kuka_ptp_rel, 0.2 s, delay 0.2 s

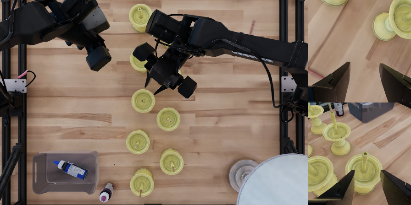R joints -21 116 90 -42 -50 -61, 38 1 143, -63 51 -59, 63 77 -1, 29. L joints 36 93 64 -42 17 1, 166 149 105, -6 -42 -91, -84 -48 27, 33. Camera -7 -5 852, 0 0 -100, 0 -100 0

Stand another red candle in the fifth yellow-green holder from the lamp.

R: PTP_REL {A1 0.02, A2 0.34, A3 0.34, A4 -0.35, A5 0.05, A6 -0.50}
R: GRIP(30.0)
L: PTP_REL {A1 0.79, A2 0.89, A3 0.37, A4 -0.82, A5 -1.25, A6 -2.58}
L: GRIP(32.9)
